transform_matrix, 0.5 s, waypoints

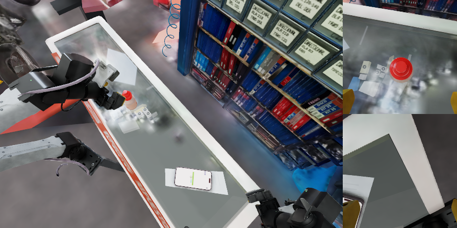R 199 -369 123, -1 0 -100, -65 -76 0, 94. L 267 277 189, 61 -8 -79, -12 -99 1, 93. Camera 120 -89 724, 33 22 -92, 56 -83 0
right matrix: 0.764 -0.646 -0.007 0.199 -0.646 -0.764 0.004 -0.369 -0.008 0.002 -1.000 0.123; gripper: 0.094
left matrix: 0.783 -0.119 0.611 0.267 -0.090 -0.993 -0.078 0.277 0.616 0.006 -0.788 0.189; gripper: 0.093

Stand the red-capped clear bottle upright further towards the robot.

right matrix: 0.763 -0.646 -0.008 0.198 -0.646 -0.763 0.003 -0.368 -0.008 0.003 -1.000 0.123
left matrix: 0.776 -0.119 0.619 0.268 -0.092 -0.993 -0.076 0.277 0.623 0.002 -0.782 0.192; gripper: 0.094
